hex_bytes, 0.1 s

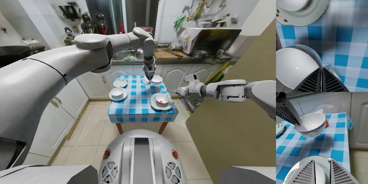R 259 411 466, -34 63 70, 94 21 26, 35. L 114 400 623, 17 94 31, -98 18 -1, 3. Base. Head 0 42. Camera 535, 0 67 74, 100 -1 0

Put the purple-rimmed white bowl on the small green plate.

800800800800800800B387FB8187F78088027FBFFF800800800800800
